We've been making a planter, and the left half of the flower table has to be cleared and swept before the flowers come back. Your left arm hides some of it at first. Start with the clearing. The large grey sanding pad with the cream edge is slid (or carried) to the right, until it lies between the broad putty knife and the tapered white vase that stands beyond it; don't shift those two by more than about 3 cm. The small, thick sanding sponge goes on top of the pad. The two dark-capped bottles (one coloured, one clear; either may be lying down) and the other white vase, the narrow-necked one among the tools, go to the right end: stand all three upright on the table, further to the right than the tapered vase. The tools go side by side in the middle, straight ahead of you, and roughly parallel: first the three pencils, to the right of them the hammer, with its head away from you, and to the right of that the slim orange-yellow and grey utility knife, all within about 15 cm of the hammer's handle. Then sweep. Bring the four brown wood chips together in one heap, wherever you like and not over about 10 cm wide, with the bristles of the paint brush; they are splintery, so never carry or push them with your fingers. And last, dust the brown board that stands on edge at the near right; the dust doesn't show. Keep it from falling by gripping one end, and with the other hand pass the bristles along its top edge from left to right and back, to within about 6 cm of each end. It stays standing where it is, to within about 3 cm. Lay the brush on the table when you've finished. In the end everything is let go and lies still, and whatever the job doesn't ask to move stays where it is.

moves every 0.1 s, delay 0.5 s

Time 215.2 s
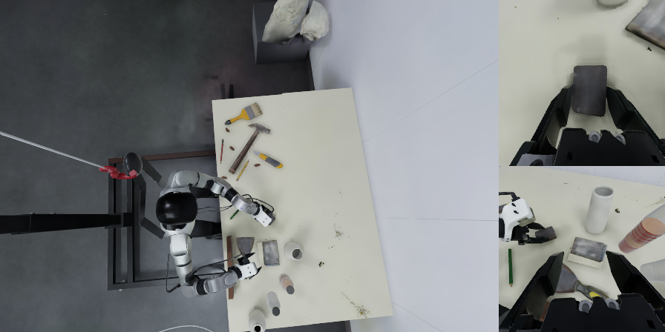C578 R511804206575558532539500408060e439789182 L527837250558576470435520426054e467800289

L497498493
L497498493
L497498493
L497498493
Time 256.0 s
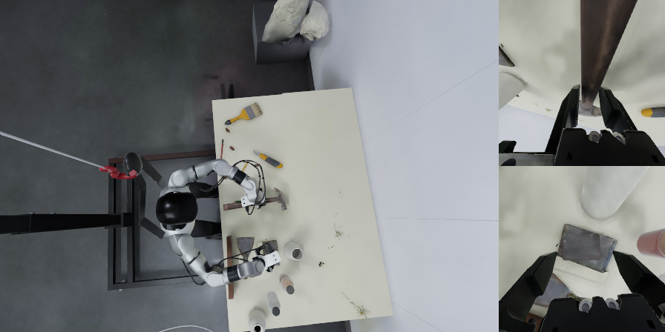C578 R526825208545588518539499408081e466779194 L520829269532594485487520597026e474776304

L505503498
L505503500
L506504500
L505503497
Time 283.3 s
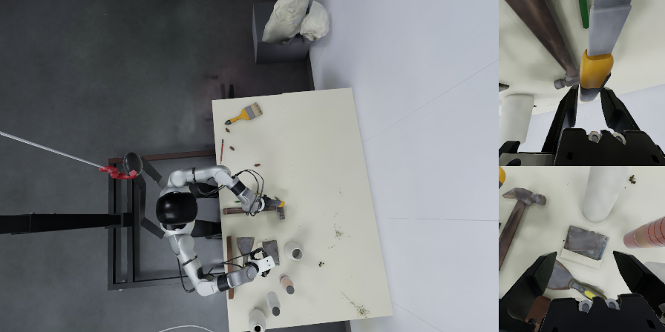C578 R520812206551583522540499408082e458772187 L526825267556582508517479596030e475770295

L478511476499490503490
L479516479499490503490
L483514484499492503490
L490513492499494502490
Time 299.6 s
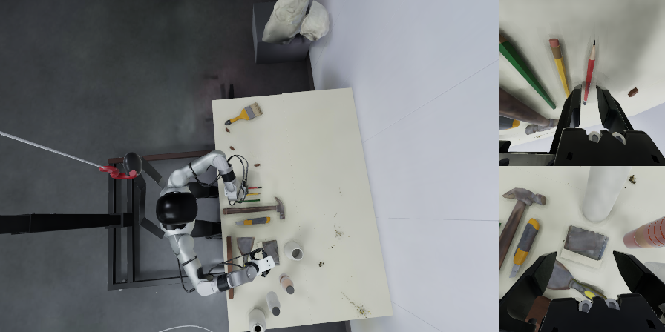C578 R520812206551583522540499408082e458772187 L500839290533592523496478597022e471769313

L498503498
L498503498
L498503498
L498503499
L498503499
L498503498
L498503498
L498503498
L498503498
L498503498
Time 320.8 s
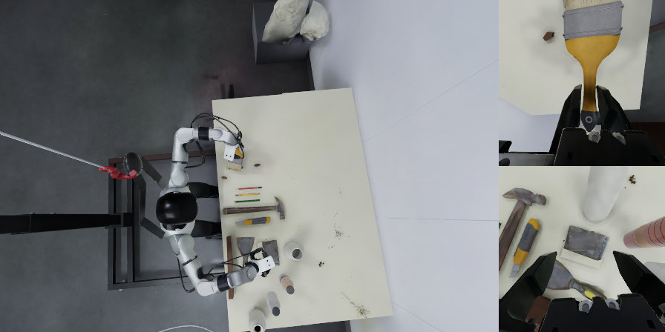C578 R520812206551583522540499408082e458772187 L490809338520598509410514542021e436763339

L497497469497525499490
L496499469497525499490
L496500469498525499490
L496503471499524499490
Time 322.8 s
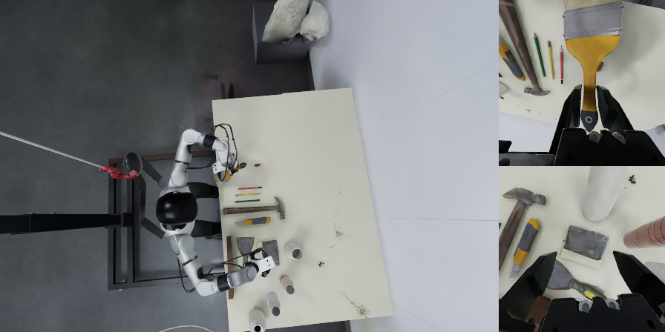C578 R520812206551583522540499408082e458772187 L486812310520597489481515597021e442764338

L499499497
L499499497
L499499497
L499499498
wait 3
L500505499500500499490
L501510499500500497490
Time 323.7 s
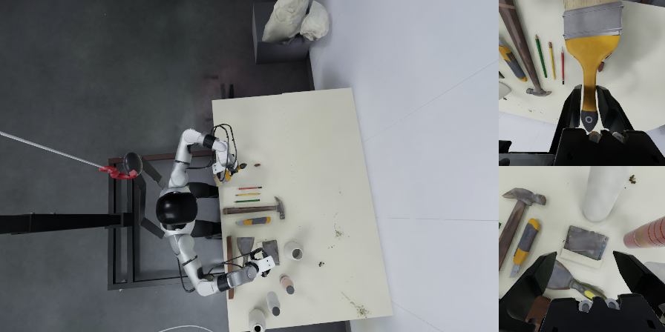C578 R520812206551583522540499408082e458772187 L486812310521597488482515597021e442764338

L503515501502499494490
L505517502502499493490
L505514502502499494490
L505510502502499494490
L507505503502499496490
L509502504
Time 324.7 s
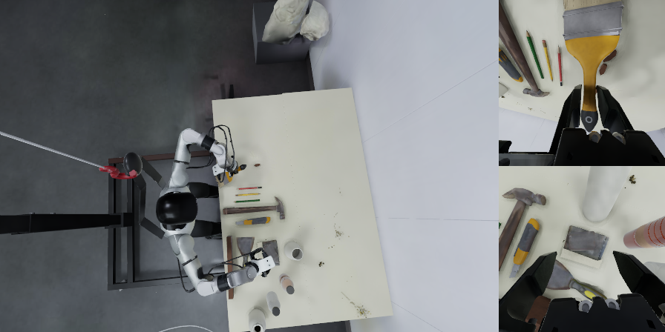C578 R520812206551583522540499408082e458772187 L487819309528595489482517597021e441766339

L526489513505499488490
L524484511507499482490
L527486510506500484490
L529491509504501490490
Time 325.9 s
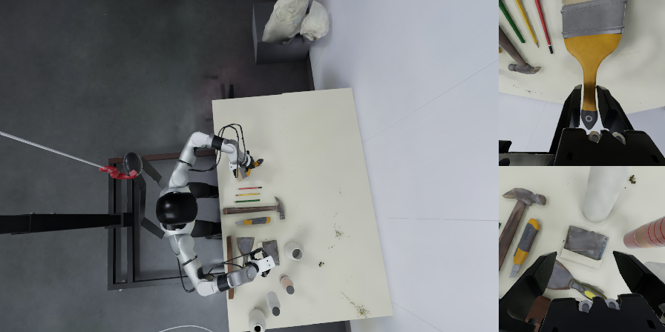C578 R520812206551583522540499408082e458772187 L511816316547588494486514598021e451768335

L491478495
L491478494
L499480496500500497490
L506482499501500494490
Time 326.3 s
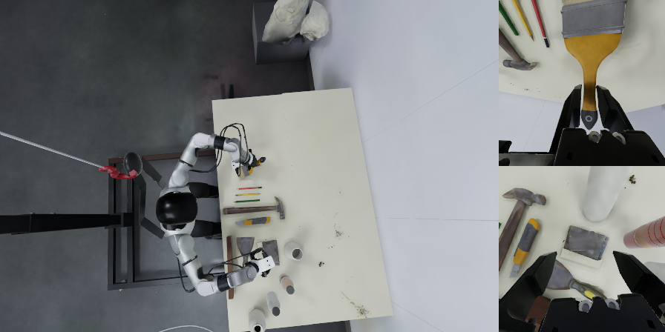C578 R520812206551583522540499408082e458772187 L512814318547588496485513598021e452768334

L518479505503498488490
L527473510505497483490
L534472515507496480490
L535476516507496480490
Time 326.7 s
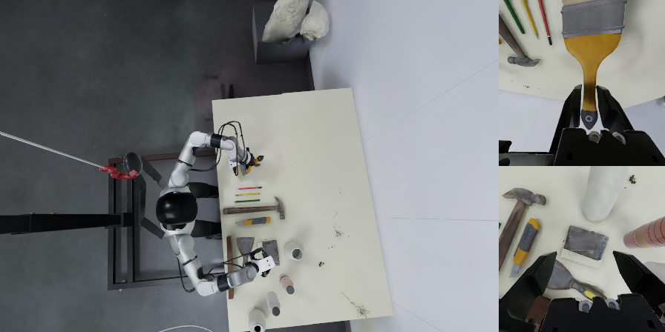C578 R520812206551583522540499408082e458772187 L509808318547588497484512598021e450765335

L527482513505497484490e505506499
L523489512505497487490e505508499
L521493510505498488490
L522492510505498488490
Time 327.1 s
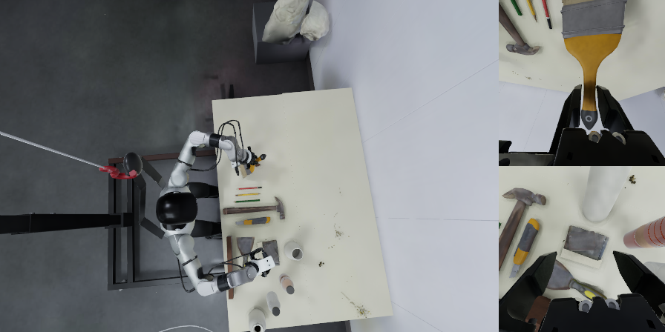C578 R520812206551583522540499408082e458772187 L514802319558582499485511598021e449764335

L518494509505498490490
L514494506504499493490
L510497506503499494490
L508500505503499496490
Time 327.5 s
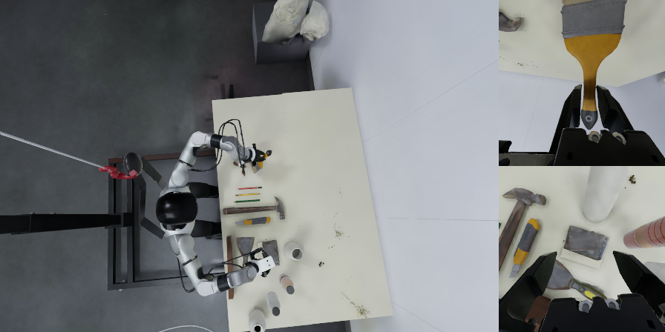C578 R520812206551583522540499408082e458772187 L524798323571570506484508598021e451766334

L508502504503500496490
L508502503503500496490
L508502505503500496490
L506500504502500497490
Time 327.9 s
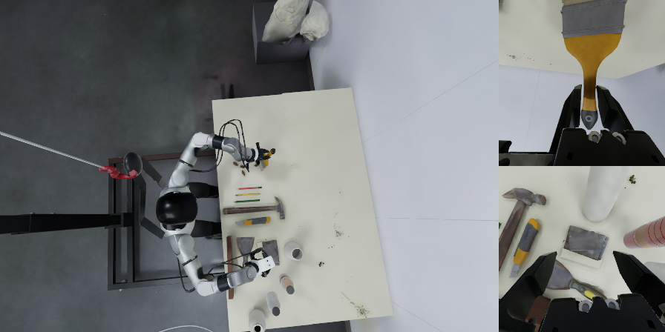C578 R520812206551583522540499408082e458772187 L529798325576564509483506598021e452768334

L505498503502500498490
L503497502
L502497502
L502496501
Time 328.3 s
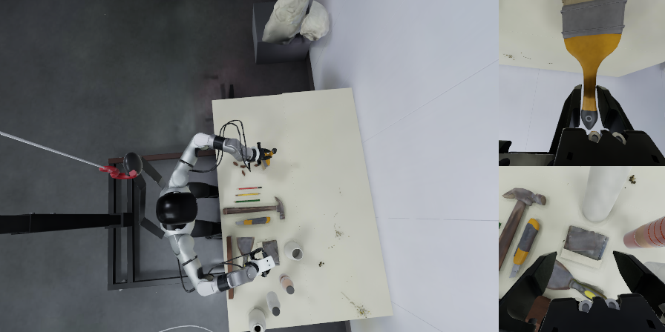C578 R520812206551583522540499408082e458772187 L530801326578562510484505599021e453769334

L502496501
L502496501
L502496501
L502496501
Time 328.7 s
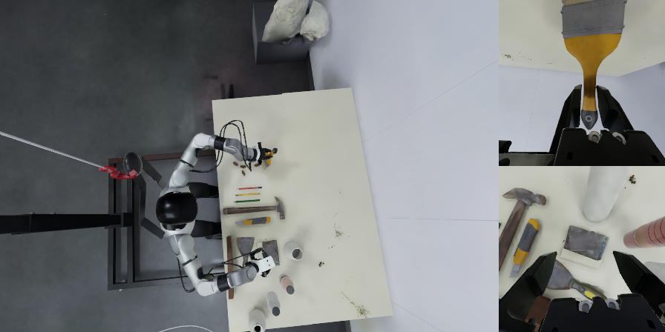C578 R520812206551583522540499408082e458772187 L531801326578562510484505599021e453769334

L502496501
L502496501
L501497500
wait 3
L501502498500502499490
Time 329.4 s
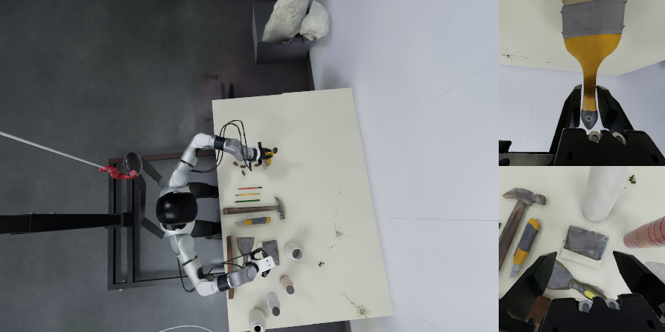C578 R520812206551583522540499408082e458772187 L531801327578561511484504599021e453769334

L501505496500504498490
L501510493500507497490
L500514491500509497490
L500513491501510497490
L500511492501509497490
L500508494501507497490
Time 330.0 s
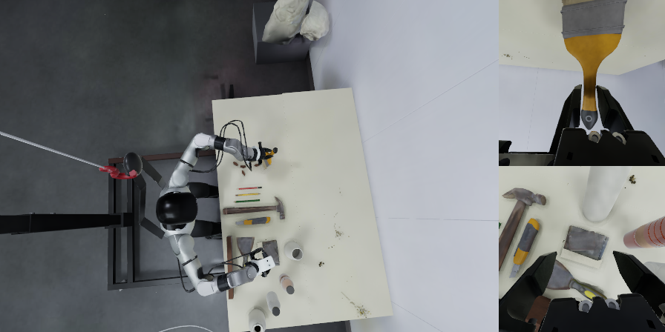C578 R520812206551583522540499408082e458772187 L532801326579560510485504599021e453770334

L500507496500505498490
L499504498499503501490
L498503500499501504490
L495505500498500509490
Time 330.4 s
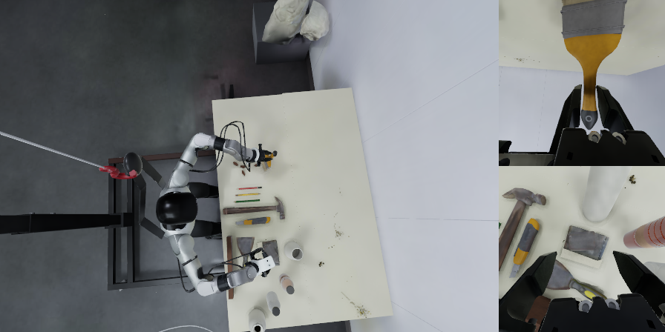C578 R520812206551583522540499408082e458772187 L532806323582558501496504600021e452772335

L494507499497500513490
L491511498495500518490
L489514498495499522490
L486519499494499524490
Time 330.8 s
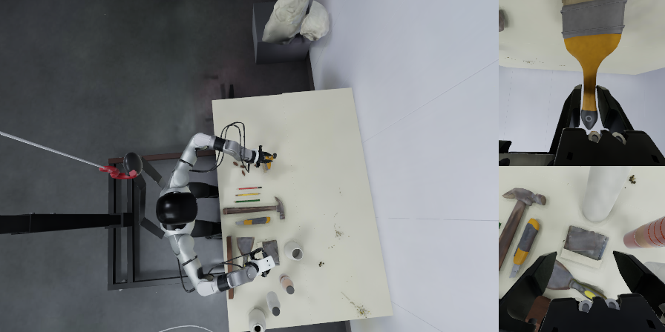C578 R520812206551583522540499408082e458772187 L532807322582557497501504600021e451772335

L484522499494499525490
L476520500495499520490
L467519499497499516490
L464515496498500510490
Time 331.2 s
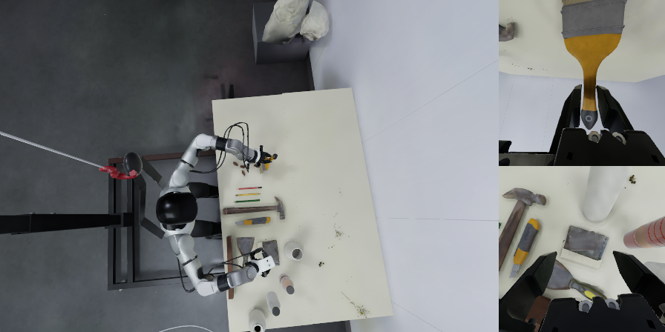C578 R520812206551583522540499408082e458772187 L530808321571570495501507600021e455770332

L471506488498502504490
L480501486498502501490
L486500488498502501490
L494497492497501501490
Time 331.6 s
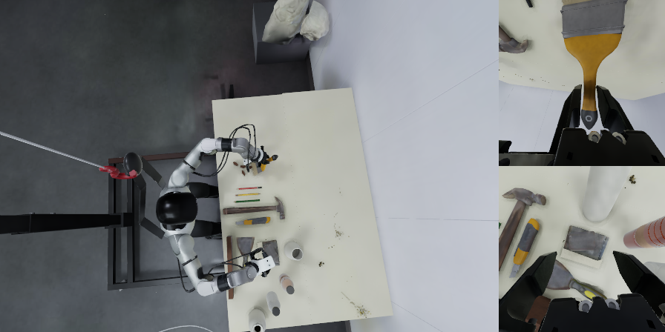C578 R520812206551583522540499408082e458772187 L524813322554584493496511599021e459768329

L499493495
L505487498
L508482499
L508481501
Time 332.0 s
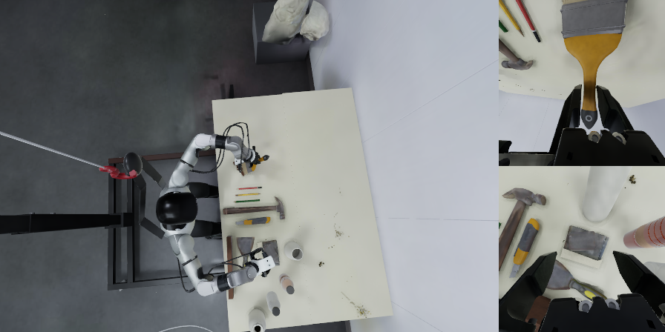C578 R520812206551583522540499408082e458772187 L516815321551585493496510599021e454769333

L507483503
L503490500499500501490
L500496497
L499499494498501501490
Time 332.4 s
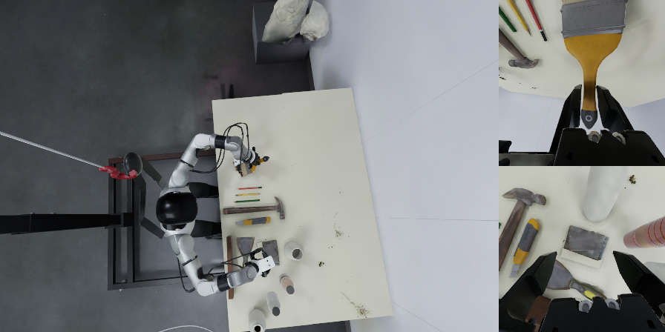C578 R520812206551583522540499408082e458772187 L517811319552585491497512599021e454767333

L499499493497502501490
L500498491496502501490
L500497490497502500490
L500497491497502500490
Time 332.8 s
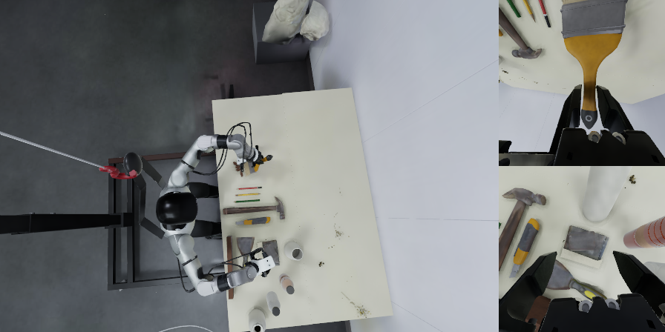C578 R520812206551583522540499408082e458772187 L520805319552585490497513599021e457765330

L499498492497502500490
L500498495
L500499495
L499499496
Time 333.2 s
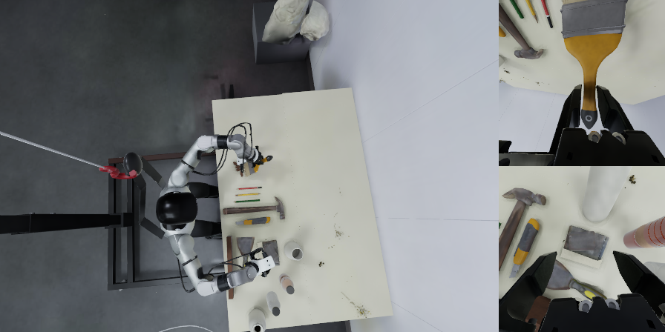C578 R520812206551583522540499408082e458772187 L520805318552585489498514599021e458765330

L499500496
L499500497
L499499497
L499500497
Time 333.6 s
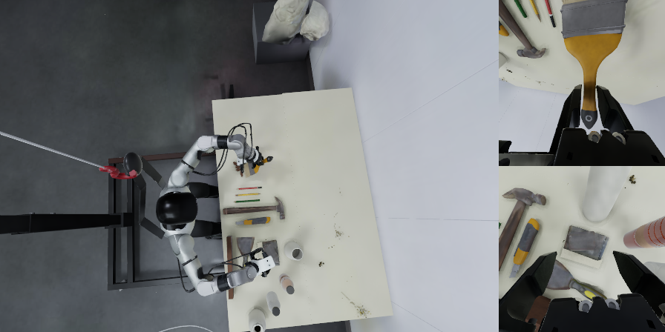C578 R520812206551583522540499408082e458772187 L520804316552584487499516599021e458764329

L499500497
L499499497
L499500497
L499500497
L499500497
L499500497
R498497505503498501468 L499500497
R497494510506496501468 L499500497
R494488520510493503481 L500498487496502500490
R491484527514491505500 L501496477493504500490
R490483527514490506500 L502494464490505500490
R489487525513490506500 L502493457488507501490
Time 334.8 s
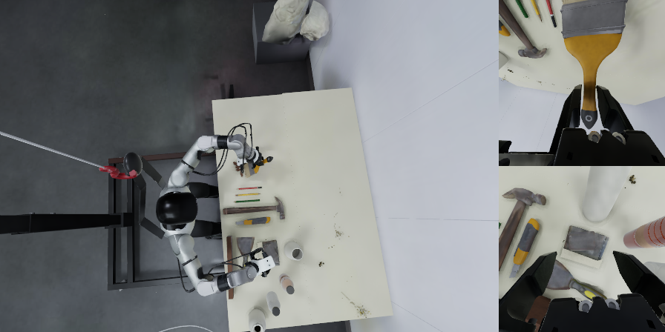C578 R520812207551583523540500408069e458772187 L520804316552584487499515599021e458764329

R490488522511491506500 L502492454486507501490
R493493514507494504500 L501493468490505500490
R493492514507495504500 L500492470490504500490
R491491516508494504500 L499491464489505501490
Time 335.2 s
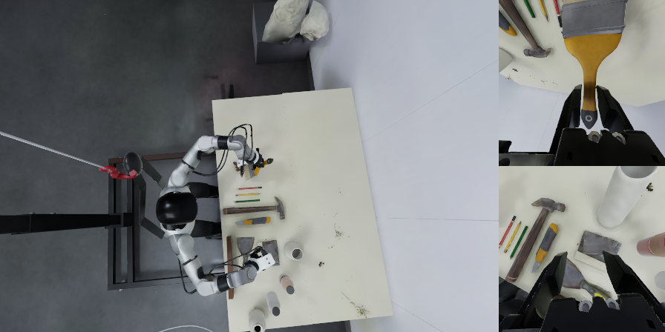C578 R518807214546580538548513413050e459771188 L520803313552584483501519598021e459765329

R490487520510492505500 L498490456487507502490
R492491516508494504500 L498491465489505501490
R492491515508494504500 L498489466489504501490
R491490517509493505500 L497488462489505501490
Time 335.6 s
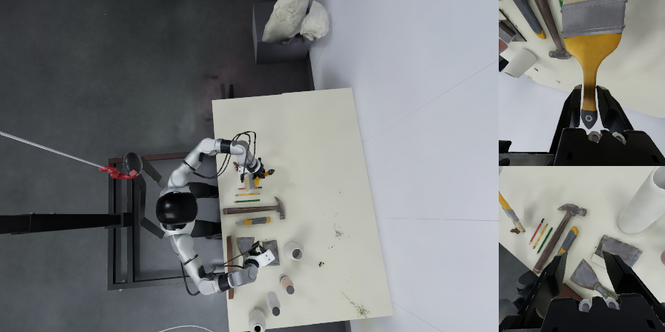C578 R515802222537577553556527421050e461769189 L521801299550581469508532595021e462765326

R490486520510491505500 L495488455487506502490
R492491515507493504500e503493504 L496488466489505502490
R492492514507494505500 L495487468490504502490
R491492516508493505500 L495488468490504502490
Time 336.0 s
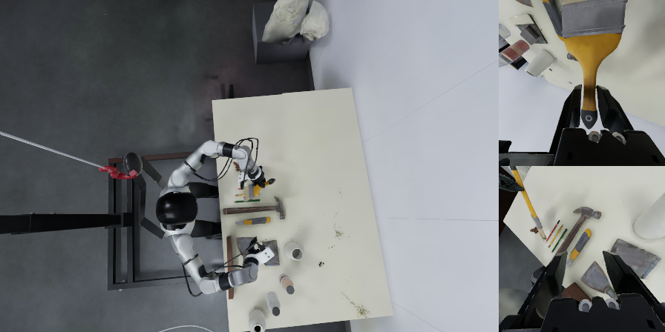C578 R513798227530572563560537429050e462768190 L521799287546577457513543590021e464766323

R492493516507493505500 L495488469490504502490
R493494514506494504500 L495488473491504502490
R494495511505495503500 L495490478493503502490
R496497507503497502500 L497491484495502501490
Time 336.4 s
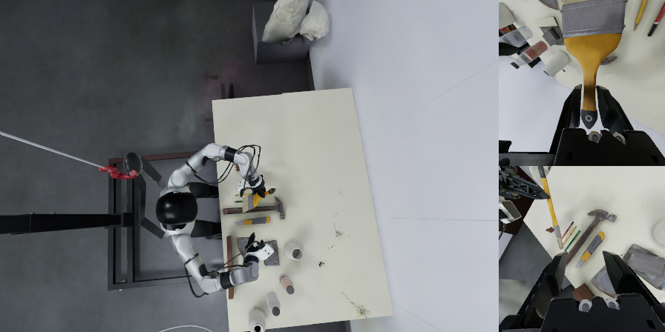C578 R510793233521566572564546439050e463767192 L519796274541573445517552583021e466766320

R497496507503497502500 L497492486495501501490
R497496507503497502500 L497492487495502501490
R497497506502497502500 L497492487495502501490
R497498506502497502500 L496493488496502501490
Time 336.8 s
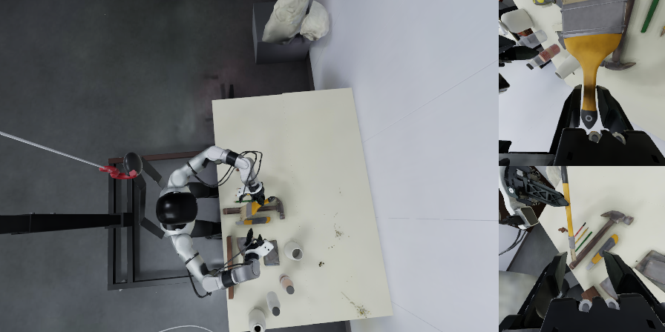C578 R507791238512561578566554448050e465766193 L518794265537569438519560578021e468767318

R497497506502497502500 L496493488495502501490
R496497506502497502500e500494502 L497492488495501501490
R497498505e499493501 L497493489496502501490
R498499504 L497495492497501501490
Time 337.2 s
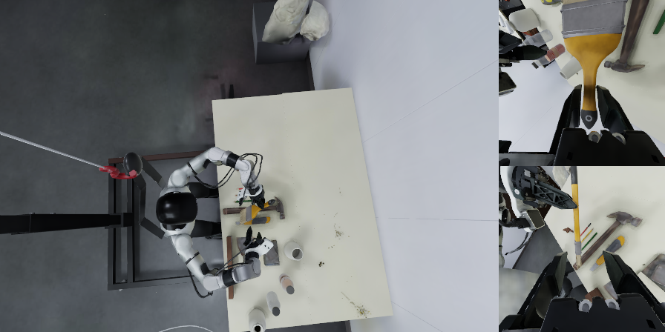C578 R507789240509559580567556451050e465766194 L518793262536568436519562576021e469767317

R499502501 L497495495
L498496496
L498496497
L499496498
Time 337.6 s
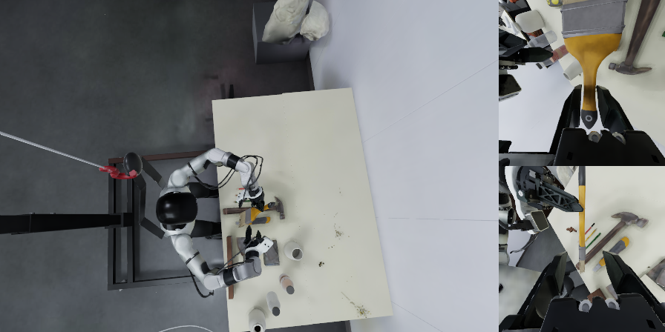C578 R506788242506557582568558454050e466765194 L517792260535566434519564574021e469767316

L498496497
L498496497
L498496497
L499496497
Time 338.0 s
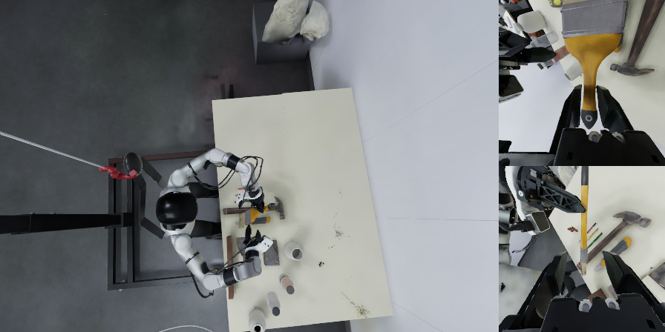C578 R505788242505557582567559455050e466764195 L517792259535566433518565574021e469767315

L498496497
L498496497
L498496497
L498496497
L498496497
R501506508501500500500 L498496497
R501513515 L498496497
R500516521502499500500 L498496497
R499513522503498499500 L498496497
R500511520502498499500 L498496497
R500507514 L498496497
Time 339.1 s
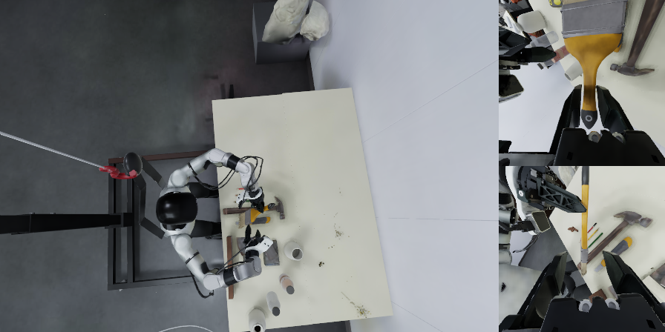C578 R505789242505557582567559455050e466764195 L517792259535566433518565574021e469767315

R500505512 L499496497
R499504510 L499496497
R499504510 L499496498
R499504510 L498496497
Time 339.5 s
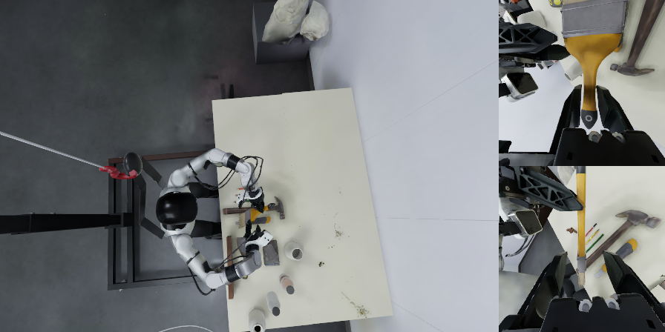C578 R506795249505556583567560456050e467768196 L517792259535566433519565574021e469767315

R499504508 L498497497
R499503508 L498497497
R499503509 L498497497
R499502508 L498497497
